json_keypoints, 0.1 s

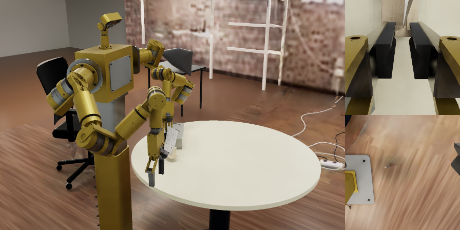R 429 -466 120, 0 0 -100, 1 -100 0, 91. L 282 -3 75, 7 -33 -94, -55 -80 24, 13. Camera 942 -1676 890, -32 88 -34, 94 34 0
{"right": {"points": [428.9, -465.4, 239.7, 428.4, -410.1, 119.6, 429.8, -521.1, 119.8]}, "left": {"points": [273.2, 36.4, 188.4, 272.7, -15.7, 79.1, 290.7, 10.6, 71.4]}}

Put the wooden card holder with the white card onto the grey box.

{"right": {"points": [429.1, -465.2, 239.7, 428.4, -410.1, 119.5, 429.8, -521.1, 119.9]}, "left": {"points": [272.1, 40.2, 223.2, 273.7, -10.1, 113.5, 287.9, 10.7, 107.3]}}
